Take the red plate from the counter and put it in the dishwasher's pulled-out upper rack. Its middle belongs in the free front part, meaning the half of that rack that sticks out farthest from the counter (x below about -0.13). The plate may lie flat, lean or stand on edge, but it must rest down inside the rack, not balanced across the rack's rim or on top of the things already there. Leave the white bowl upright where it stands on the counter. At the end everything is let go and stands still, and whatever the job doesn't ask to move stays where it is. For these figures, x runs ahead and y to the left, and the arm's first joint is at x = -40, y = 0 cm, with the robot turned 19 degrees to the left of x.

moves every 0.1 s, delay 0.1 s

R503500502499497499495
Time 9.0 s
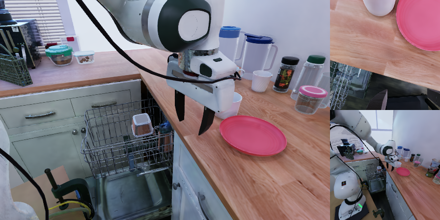C532 R518583354500600501559501419078e437467282

R506500503497493498495
R511500506495487496489
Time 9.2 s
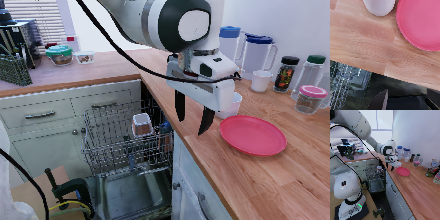C532 R518583354500600501559501420075e437467283

R516500509493482494492
R522500514491477491485
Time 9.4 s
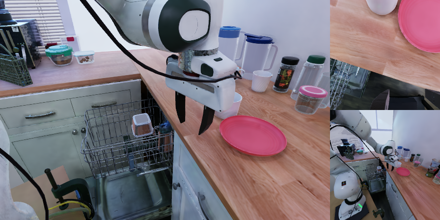C532 R519584354502600499564498423068e438467283

R527500517490473489488
R530501520490470487483
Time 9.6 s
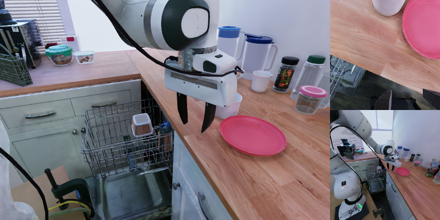C532 R521584354506600495572492431059e439467285

R532502521490468486488
R532504521492469486486
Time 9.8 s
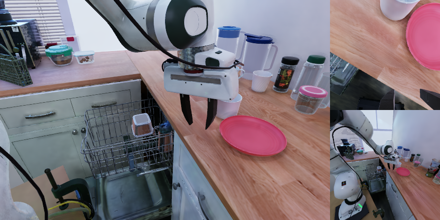C532 R526584357516598490583481447045e442467287

R531504520493470486491
R528505517494473487491
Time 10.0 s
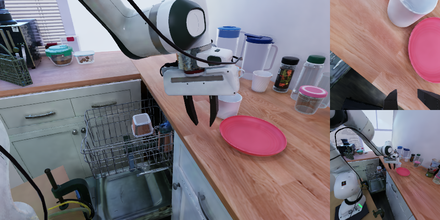C532 R529585359523597490587475457039e443468288

R526504515495475488495
R522504513497479490495
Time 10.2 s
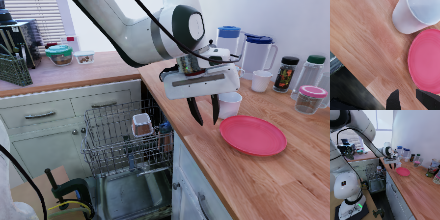C532 R533586361530595490590468470034e445468290

R519505511498482491500
R514504508499486493500
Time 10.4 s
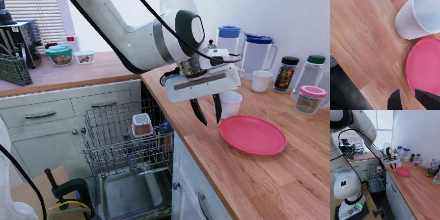C532 R536587363536593492591463480031e447468291

R510504506499489494500
R506502503499492496500
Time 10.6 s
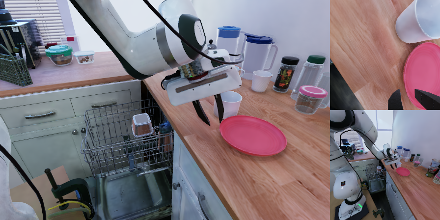C532 R538588365540592495591460487030e448468292

R503500502500495497500
R502499501500497498500
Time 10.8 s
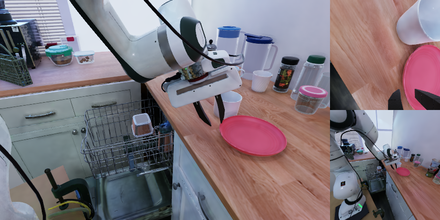C532 R539588365540591495591459489030e449468292

R502499500500498498500
R502499500
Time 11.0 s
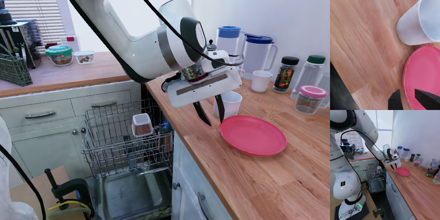C532 R539588365541591495591459489030e449468292

R502499500
hold
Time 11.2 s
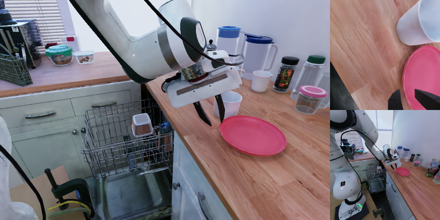C532 R539588365541591495590459490030e449468292

hold
hold
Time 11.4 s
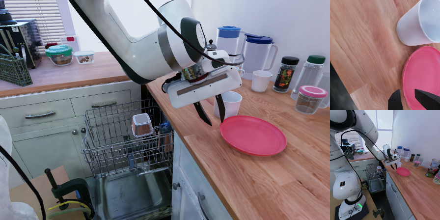C532 R539588365542591496590458491030e449468292

hold
hold
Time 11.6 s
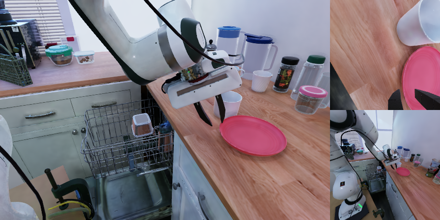C532 R539588365542591496590458491030e449468292

R504506501
R508513503
R512522504
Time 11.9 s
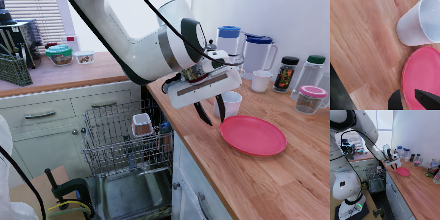C532 R540588365543590496590457492030e449469293

R516530505
R517531506
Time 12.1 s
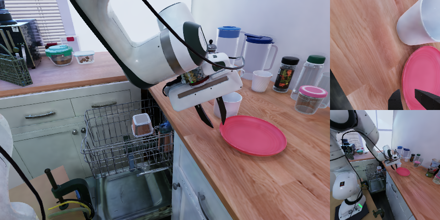C532 R541591365543590496590457492030e451469293

R518529507
R517522507
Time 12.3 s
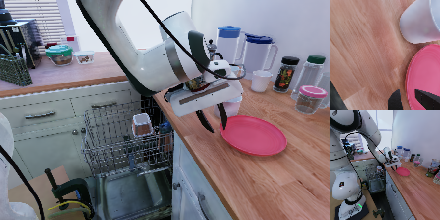C532 R542595364543590496590457492030e455470295

R515516507
R512508506
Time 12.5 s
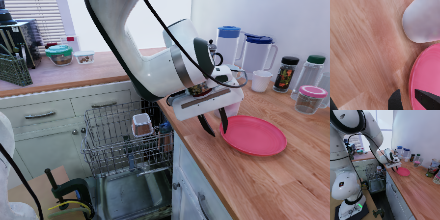C532 R543599365542591496590458492030e458471297

R510503505
R508503504500501500470
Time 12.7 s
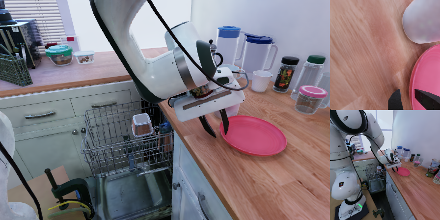C532 R544600365542591496590458492030e459471297

R508503503500501500470
R507503503500501500484
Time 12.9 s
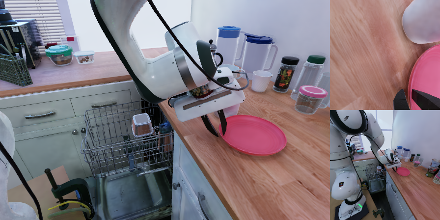C532 R544599365542590496590457492012e459471297

R505505502500501501493
R502506502500501501493
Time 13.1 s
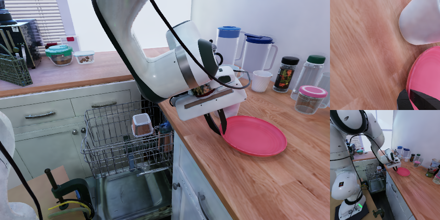C532 R546599366543590496590457491008e460472297

R501506501500500501493
R498498499
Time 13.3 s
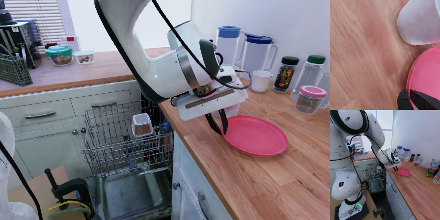C532 R546599366543590496590457491008e460472298

R495491498
R492478494
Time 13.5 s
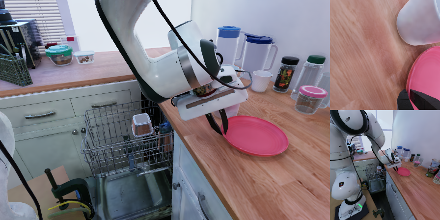C532 R547599366543590496590457491007e460472298

R489465491
R485454486
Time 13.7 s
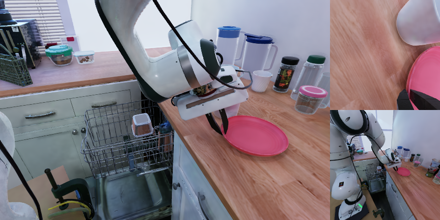C532 R547598366542591497590458490007e459471297

R481446481
R478450479
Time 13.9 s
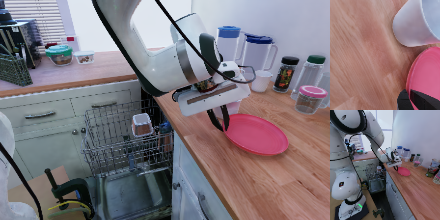C532 R547594366542591497590458490007e457471296

R476457478
R478470481
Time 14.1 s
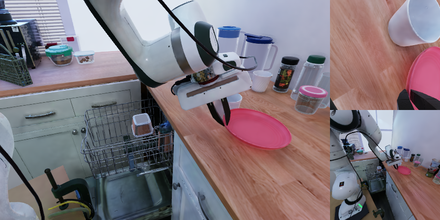C532 R546588365542591497590458490007e452469293

R482480485
R485487488
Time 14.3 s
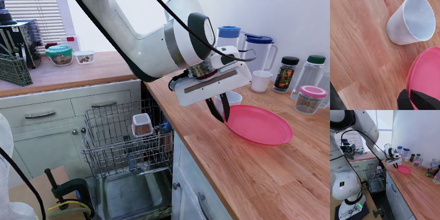C532 R544584363543590497590457490007e449468291

R487491491
R488491492
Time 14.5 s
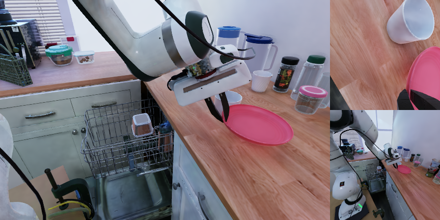C532 R544584362543590497590457490007e447468291

R488491493
R490490493
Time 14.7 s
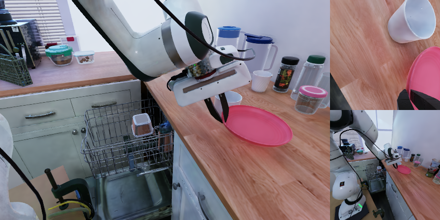C532 R543584362542591496590458491007e447468290

R493489494
R496491496
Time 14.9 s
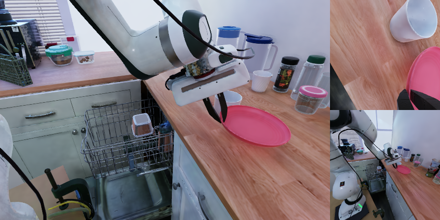C532 R542583361542591496590458491007e445468289

R498495498
hold
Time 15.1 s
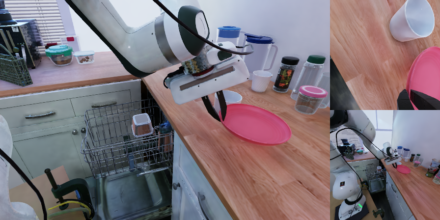C532 R541581360542591496590458491007e443467288

R501503501
R502504502
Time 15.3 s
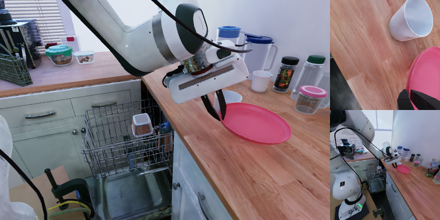C532 R540581360543590496590457491007e442467288

R502503503
R503503503
R503503503
R503503503
R503503503
R503502503
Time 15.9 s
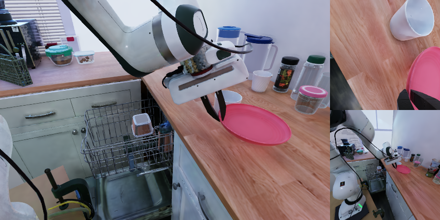C532 R540581360542591496590458491007e442467288

R503501503
R503499503
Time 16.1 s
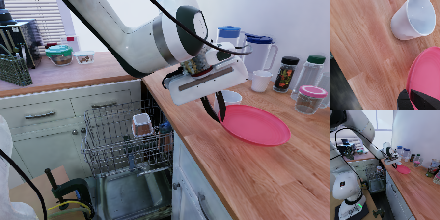C532 R540582360542591496590458492007e443467288

R503498503
R502499502
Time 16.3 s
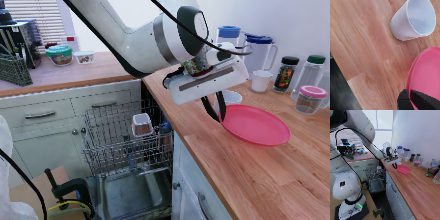C532 R540582360542591496590458491007e443467288

hold
hold
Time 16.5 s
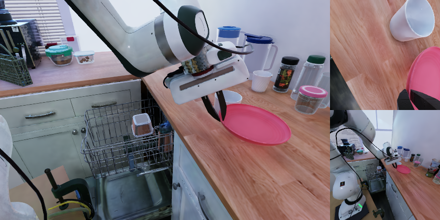C532 R541582360542591496590458491007e443468288

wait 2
R492497502500502500494
R484494504
R470488509500505500494
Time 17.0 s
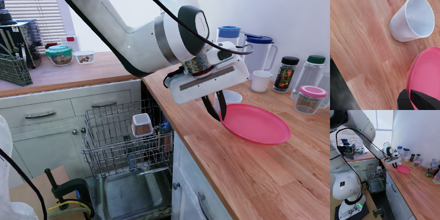C532 R541582361542591497590458491007e444468288

R457483513499508500494
R441477517499511500494
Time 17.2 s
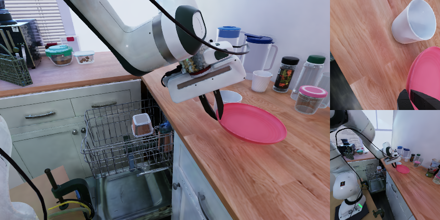C532 R538582363541591497591459490007e443467288

R431471519499513499494
R423471524499516499494
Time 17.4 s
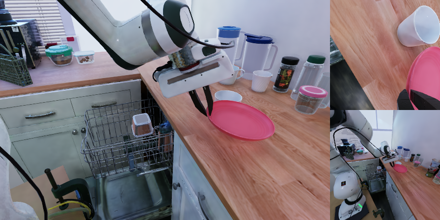C532 R530580367540592495590460485007e440467288

R419472526499518499494
R419478532499519500494
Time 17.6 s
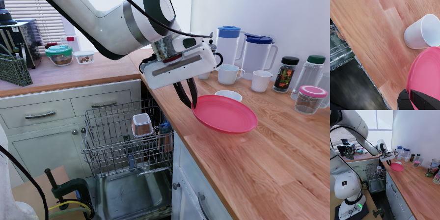C532 R518576372539592492589460478007e436467287

R421484537499520501494
R425493543500521502494
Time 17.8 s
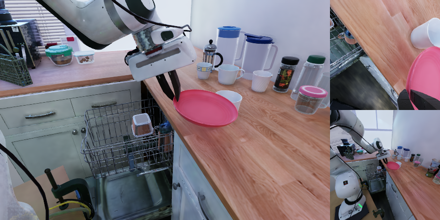C532 R506573378538592489587461470007e433467286

R428501549500522503494
R432511555500523505494
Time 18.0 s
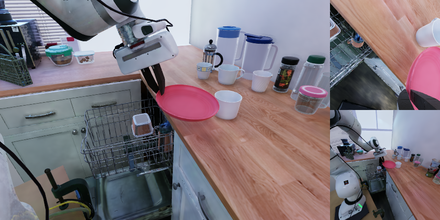C532 R494571384537592486584461462007e433468288

R434517559500524507494
R435523563501524508494
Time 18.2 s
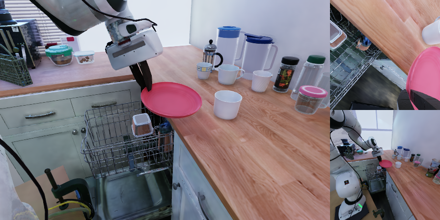C532 R483572392534593484579462452007e436468293

R436526564501524508494
R438529564502524508494
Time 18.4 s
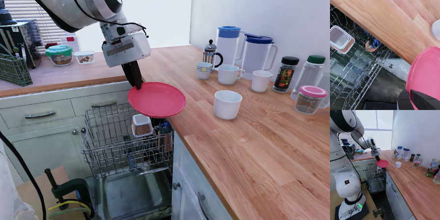C532 R470576403526595482574469440007e444470303

R441530564502524507494
R445533564503523505494
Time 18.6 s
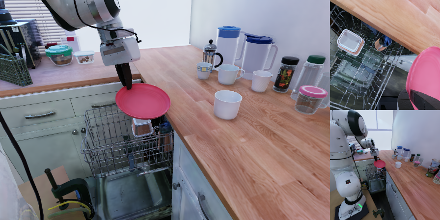C532 R463580410520596482569473433007e449473310

R447535564504522504494
R449541563505522504494
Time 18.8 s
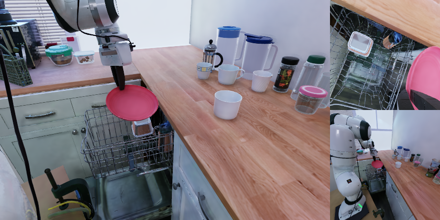C532 R453585419514598483562478425007e454478319

R452545563507521503494
R458554559508519502494
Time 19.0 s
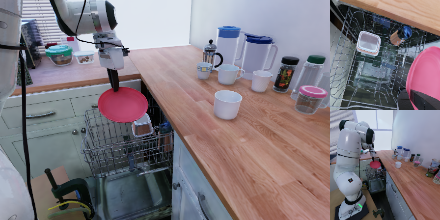C532 R443593430507599485551483416007e458486329

R462561555508517501494
R469565546506514500494
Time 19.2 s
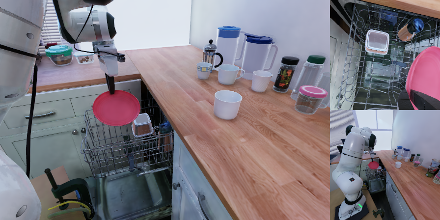C532 R438599437504599488545487412007e458491335

R475566539505511500494
R483561530504508499494
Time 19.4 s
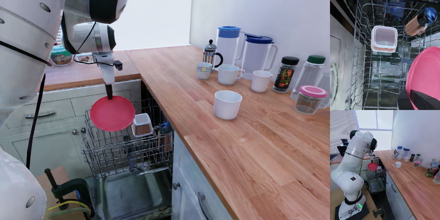C532 R433610443501600490539491408007e458497342

R489555524504505498494
R495545518503503497494
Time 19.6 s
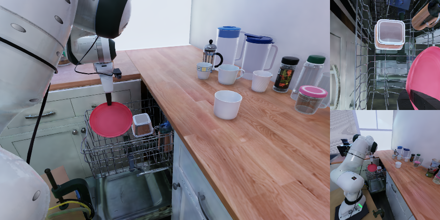C532 R430620446500600492536493407007e458504347

R497536514502502497494
R499524510502501497494
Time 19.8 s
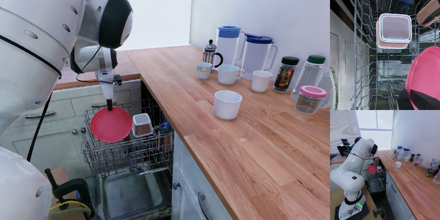C532 R429628448499600493534493406007e457509350

R500516508502501497494
R500507506502501497494
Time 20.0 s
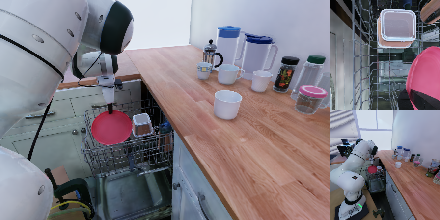C532 R428633449499600493534494406007e457512352

R501501505501500496494
R501497504501500496494
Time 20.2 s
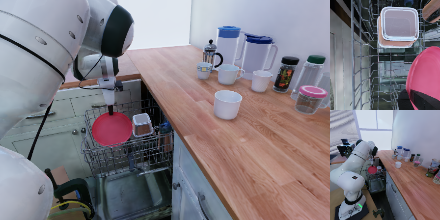C532 R428635450498600493533494406007e457513353

R500496504501500496494
R500496502501500496494
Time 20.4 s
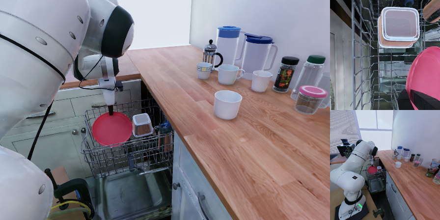C532 R428635450498600494533494406007e457514353

R501497502501500496494
R500497501500500497494
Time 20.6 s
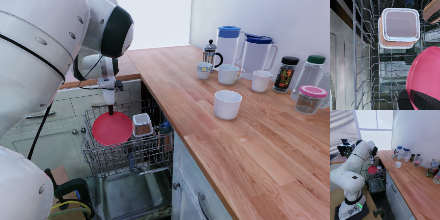C532 R428635451500600494533495406007e457514353

R500497500
R501498499
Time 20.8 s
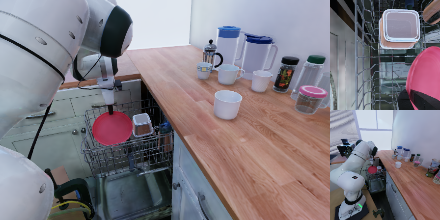C532 R428634451501600495533495406007e456514353

R502499498
R502499498
